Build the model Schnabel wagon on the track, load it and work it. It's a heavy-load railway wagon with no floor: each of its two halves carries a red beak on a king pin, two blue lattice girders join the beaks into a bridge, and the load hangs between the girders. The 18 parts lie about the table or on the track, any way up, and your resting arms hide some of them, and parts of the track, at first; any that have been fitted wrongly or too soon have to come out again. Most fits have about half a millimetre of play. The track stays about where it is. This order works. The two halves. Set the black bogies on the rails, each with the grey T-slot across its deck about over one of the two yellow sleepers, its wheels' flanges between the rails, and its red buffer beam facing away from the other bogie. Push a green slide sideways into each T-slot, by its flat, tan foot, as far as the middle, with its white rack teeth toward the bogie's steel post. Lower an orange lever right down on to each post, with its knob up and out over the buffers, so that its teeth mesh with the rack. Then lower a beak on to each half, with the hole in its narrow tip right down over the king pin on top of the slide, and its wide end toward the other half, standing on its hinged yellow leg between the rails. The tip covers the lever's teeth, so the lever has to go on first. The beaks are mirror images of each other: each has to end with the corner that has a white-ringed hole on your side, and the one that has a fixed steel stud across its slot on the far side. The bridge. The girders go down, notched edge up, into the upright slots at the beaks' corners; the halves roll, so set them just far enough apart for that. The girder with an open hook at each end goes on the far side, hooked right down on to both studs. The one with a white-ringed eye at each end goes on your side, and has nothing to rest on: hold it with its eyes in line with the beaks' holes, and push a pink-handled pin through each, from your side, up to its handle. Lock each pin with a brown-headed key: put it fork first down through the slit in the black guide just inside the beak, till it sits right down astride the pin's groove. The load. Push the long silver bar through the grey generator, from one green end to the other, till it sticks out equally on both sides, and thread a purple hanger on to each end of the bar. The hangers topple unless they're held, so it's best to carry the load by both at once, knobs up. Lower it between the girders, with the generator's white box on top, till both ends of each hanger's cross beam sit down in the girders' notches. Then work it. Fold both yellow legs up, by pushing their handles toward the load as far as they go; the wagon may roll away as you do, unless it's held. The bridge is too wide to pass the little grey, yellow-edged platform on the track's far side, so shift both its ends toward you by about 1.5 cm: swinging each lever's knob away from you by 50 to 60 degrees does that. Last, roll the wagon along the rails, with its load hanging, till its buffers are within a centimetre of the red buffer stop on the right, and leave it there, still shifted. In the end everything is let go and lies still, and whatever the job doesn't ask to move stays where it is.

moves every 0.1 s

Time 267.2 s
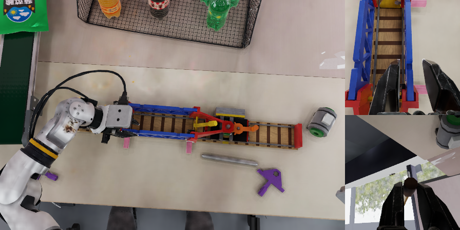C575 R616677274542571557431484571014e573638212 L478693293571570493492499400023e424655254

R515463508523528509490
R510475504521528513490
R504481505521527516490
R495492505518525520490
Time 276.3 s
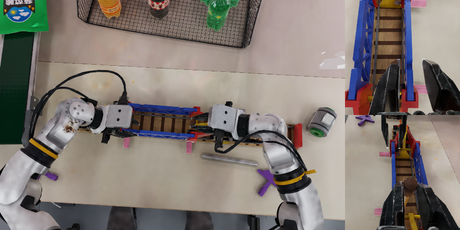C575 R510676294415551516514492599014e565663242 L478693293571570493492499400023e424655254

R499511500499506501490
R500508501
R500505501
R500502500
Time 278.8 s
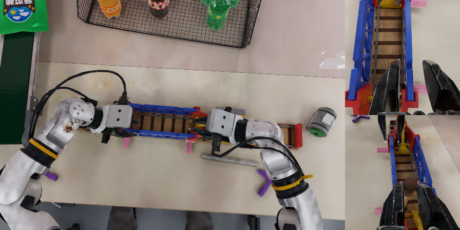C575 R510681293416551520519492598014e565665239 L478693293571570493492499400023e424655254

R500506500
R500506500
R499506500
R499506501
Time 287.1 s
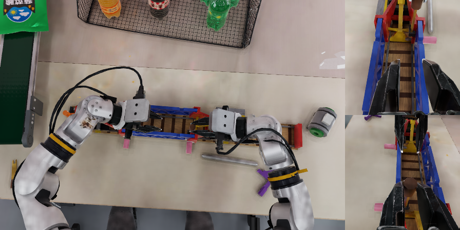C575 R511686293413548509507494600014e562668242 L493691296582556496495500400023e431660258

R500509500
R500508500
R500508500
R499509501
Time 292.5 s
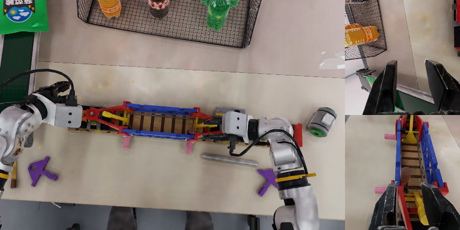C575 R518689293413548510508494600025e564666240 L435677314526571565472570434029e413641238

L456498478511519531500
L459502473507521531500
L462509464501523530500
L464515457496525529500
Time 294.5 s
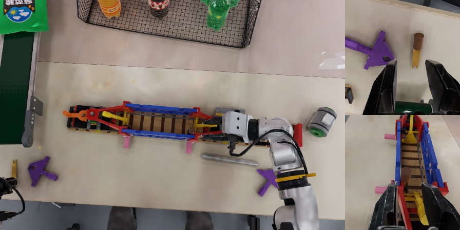C575 R518689293413548510508494600025e564666240 L396703260500598517401503486029e412630221

L492503489497498502500
L491503489496498502500
L493502491497498502500
L495501495
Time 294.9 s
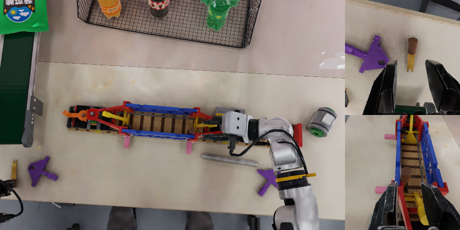C575 R518689293413548510508494600025e564666240 L394703258499599515401501485029e412630221

L498501497
L499500498
hold
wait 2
L499513501501500501500
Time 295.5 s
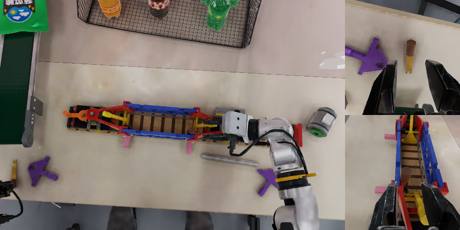C575 R518689293413548510508494600025e564666240 L393704257498599514401500485029e412630222

L498524502501501502500
L499524503
L499516503
L499510503
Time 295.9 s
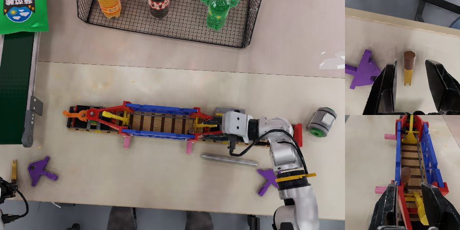C575 R518689293413548510508494600025e564666240 L393711257496599514401498486029e411633224

L500510503
L500510503
L501507503
L501504502
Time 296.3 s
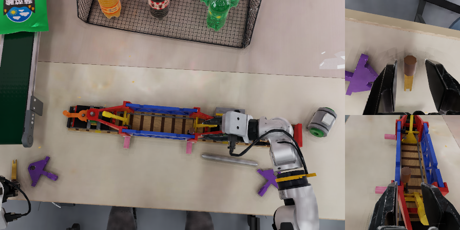C575 R518689293413548510508494600025e564666240 L392714257496599515401498486029e411635225

L501502501501499499470
L502501501501500499470
L502501501501500499484
L502501501500500500487
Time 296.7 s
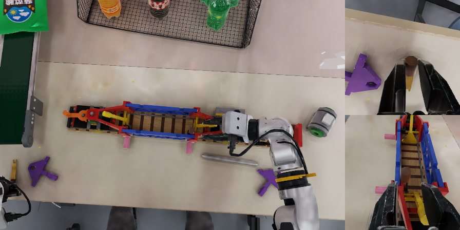C575 R518689293413548510508494600025e564666240 L392714258496599515401498485013e411635225

L502501501500500499487
L502501501500500499487
L502488501
L501475500
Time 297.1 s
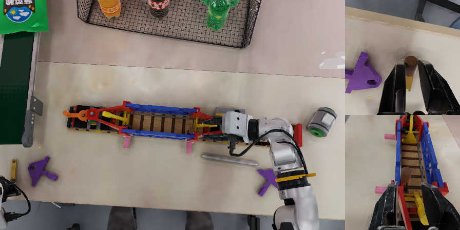C575 R518689293413548510508494600025e564666240 L393712258497599515401499485013e411634224

L501478500
L501490501
L500498501
L498497502
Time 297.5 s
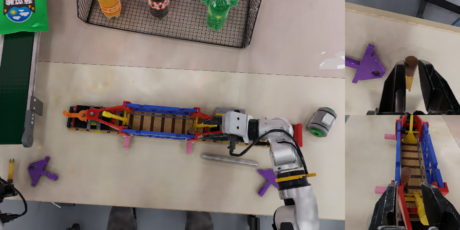C575 R518689293413548510508494600025e564666240 L393708257497599515401500484013e412632223

L498498502
L498498502
L498498502
L499498501
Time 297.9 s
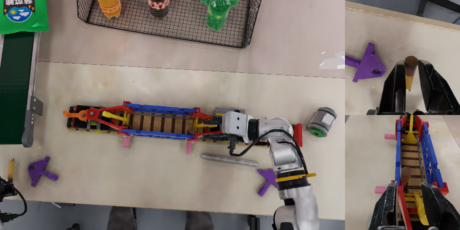C575 R518689293413548510508494600025e564666240 L393708258497599515401499485013e412632223

hold
hold
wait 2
L500489500
L500478500
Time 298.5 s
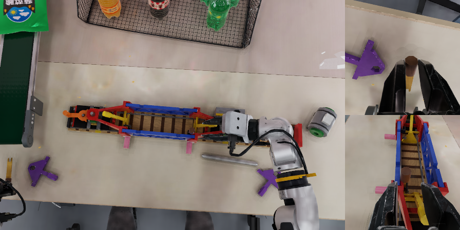C575 R518689293413548510508494600025e564666240 L392705258496599516401499485013e412631222

L500463499
L502456498
L502451498
L502451498
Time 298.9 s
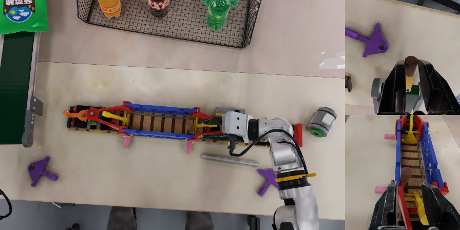C575 R518689293413548510508494600025e564666240 L393690258497599516401499485013e414626218

L501456499
L498461500
L498471500
L498478501
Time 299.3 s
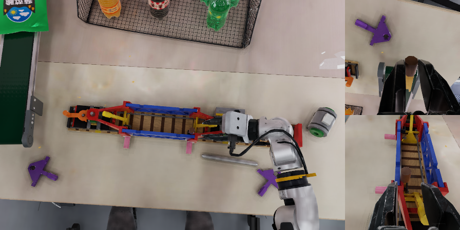C575 R518689293413548510508494600025e564666240 L393678257497599515401500485013e415624217

L499487501
L499493501e504493501
L499498500e504494501
L501499503
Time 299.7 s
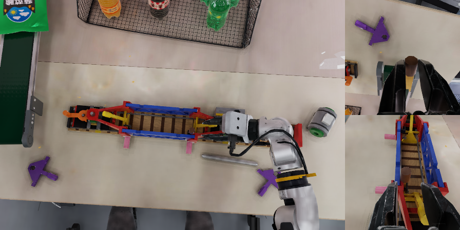C575 R518689293413548510508494600025e564666240 L392675257496599514401499484013e417622217

L501499505
L500499502
hold
hold
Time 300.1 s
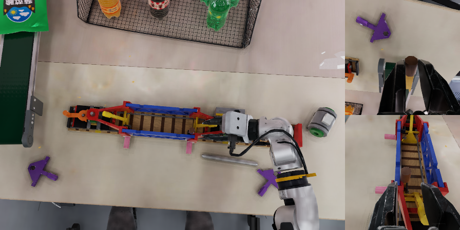C575 R518689293413548510508494600025e564666240 L393675258497599515401499485013e417622217

L501501501e500500500
L505502503501501498490e500501500
L512504505502503495490e499501501
L520508508502505491490e498503502
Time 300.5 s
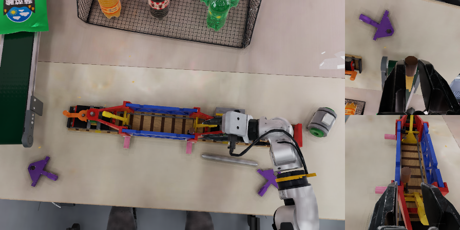C575 R518689293413548510508494600025e564666240 L395676259500598518401502486013e416622217

L527511510502506487490e497504503
L534511512503507484490e497505504
L541510514504508481490e497505504
L548509515505509477490e496506504
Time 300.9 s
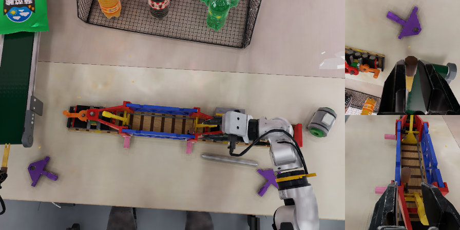C575 R518689293413548510508494600025e564666240 L406679263520596521402521495013e415624219

L554506516506510474490e496507505
L560502515507510472490e496507505
L565497514507510470490e496508505
L568491513507510467490e495509506
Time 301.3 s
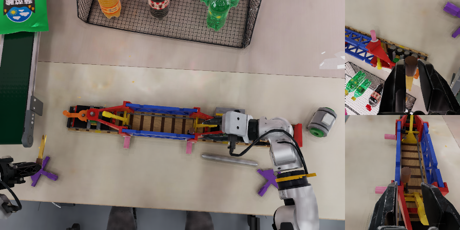C575 R518689293413548510508494600025e564666240 L426680268552582523414551508013e414626220

L570484511507510464490e495510507
L569475509507509462490e496510507
L568467507507508460490e496510508
L564460505506507458490e496510508
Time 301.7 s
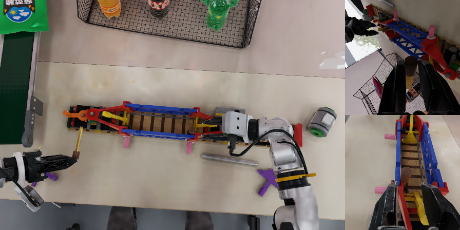C575 R518689293413548510508494600025e564666240 L449672271583551522445581520013e412630223

L559453504505506456490e496511509
L551447503503504455490e497512510
L543442503502503454490e497512510
L533439504500501453490e498512510
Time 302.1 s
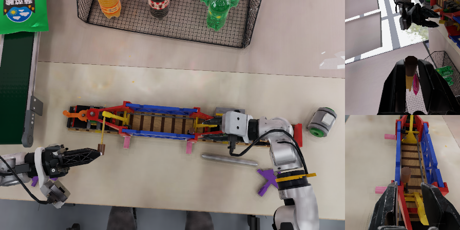C575 R518689293413548510508494600025e564666240 L465655273598502519493597524013e411634226

L524438506498500453490e498513511
L514438508496498453490e499512511
L504441511494497454490e499512511
L495447515491495454490e500512511
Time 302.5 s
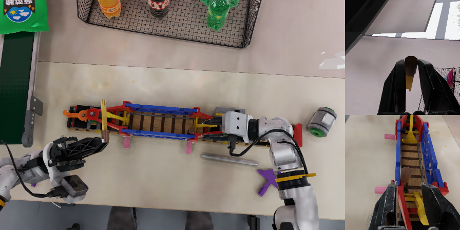C575 R518689293413548510508494600025e564666240 L470636276585453524543588519013e411639230

L488455518488494456490e500512512
L482464522485494457490e501512511
L479475525482494460490e502512512
L478485527479494462490e502512512
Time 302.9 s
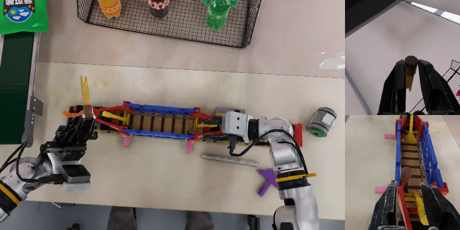C575 R518689293413548510508494600025e564666240 L464625285552426542578561511013e412643234

L479496528477493465490e503511511
L481506529475494468490e503511512
L485515528474495471490e504510512
L489524526472496474490e504510512
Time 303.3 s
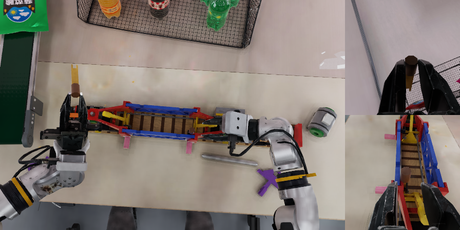C575 R518689293413548510508494600025e564666240 L458628296521430568595532505013e413647238

L494530523471497477490e505509511
L499536520471498480490e505509511
L505539515471499483490e506509511
L510541510471500485490e506508511
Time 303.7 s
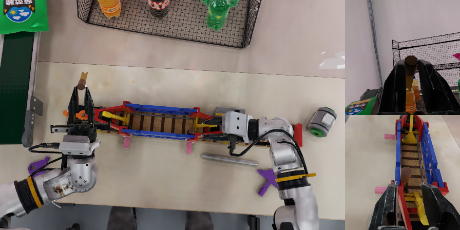C575 R518689293413548510508494600025e564666240 L456641303503456590599512502013e414650242

L513542505472501488490e506507510
L517541501473503490490e506507510
L519540497474504492490e506507509
L521537494476505494490e506506508
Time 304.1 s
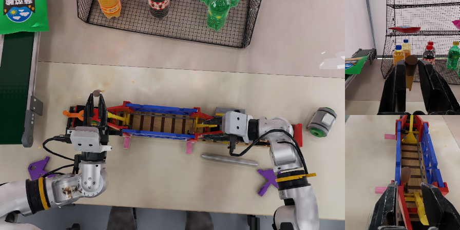C575 R518689293413548510508494600025e564666240 L460657304501488599600502500013e416653245

L521534491478505495490e506505508
L521530488480506497490e505504508
L520526487483506497490e505504507
L519522486485506498490e505504506
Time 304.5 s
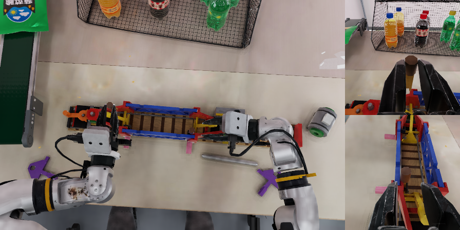C575 R518689293413548510508494600025e564666240 L464667302504509599600500496013e418654246

L518517487488506498490e504503506
L516512488490506499490e504502505
L514508490493505499490e503501504
L511503493496504498490e503501503
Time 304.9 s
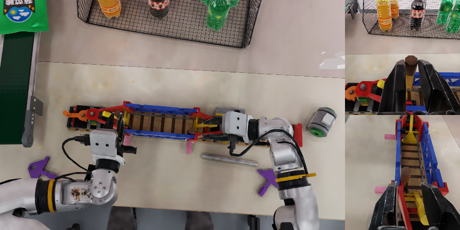C575 R518689293413548510508494600025e564666240 L468674298507524597600499493013e419655247

L509499495499503498490e502501503
L507497496500503498490
L507496497501503498490
L507495497501503498490
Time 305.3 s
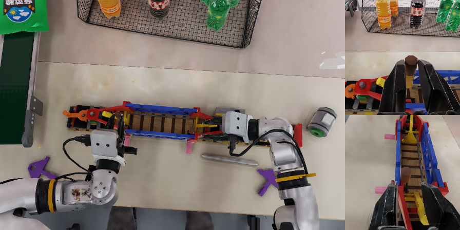C575 R518689293413548510508494600025e564666240 L468674298508525597600499493013e419655248

L507496497501503498490
L506496497
L504497499
L502498500
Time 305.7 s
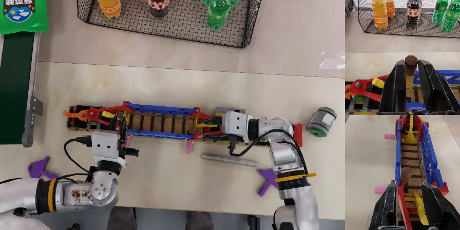C575 R518689293413548510508494600025e564666240 L470673297510524596600497490013e419655248

hold
L501504500
L500510500
L499511500
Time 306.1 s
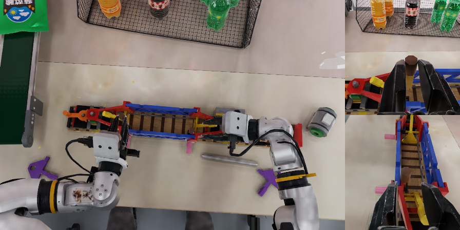C575 R518689293413548510508494600025e564666240 L470675297511524596599497490013e419657248

L498509501
L499505501
L499503501
L499502501
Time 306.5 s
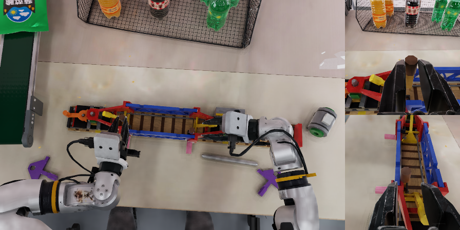C575 R518689293413548510508494600025e564666240 L470676297511524597599497490013e419658247

L499502500
L499502500
hold
hold
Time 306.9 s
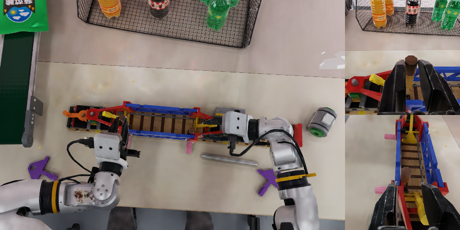C575 R518689293413548510508494600025e564666240 L470677297511524597599497490013e419658247

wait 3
L499502499
L499505498500500501490
L498506498
L499506498500500502490
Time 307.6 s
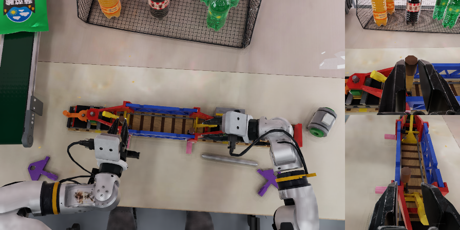C575 R518689293413548510508494600025e564666240 L469679296510524596599498490013e419659247

L499506499
L500507500
L499505500
L500502500
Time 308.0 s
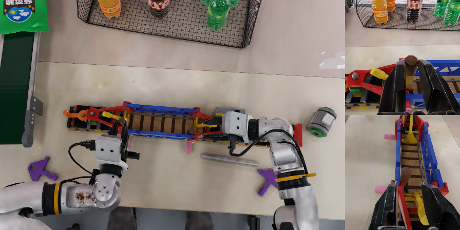C575 R518689293413548510508494600025e564666240 L469681296510525596600499490013e419660246

hold
hold
L500502500501500500490
L500505500
L501507499502500500490
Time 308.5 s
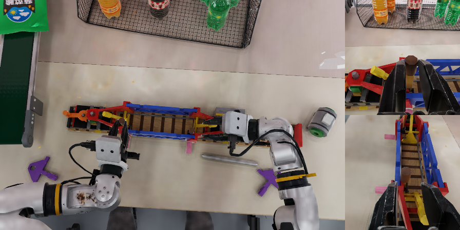C575 R518689293413548510508494600025e564666240 L469682296509524597600499490013e419661246

L501506499
L501506500
L500507500
L500507500
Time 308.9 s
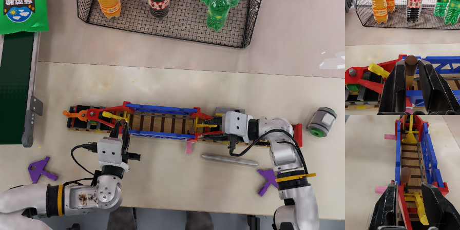C575 R518689293413548510508494600025e564666240 L469684296510522597600499490013e420663246

L500508500
L500508500
L500507500
L500507500
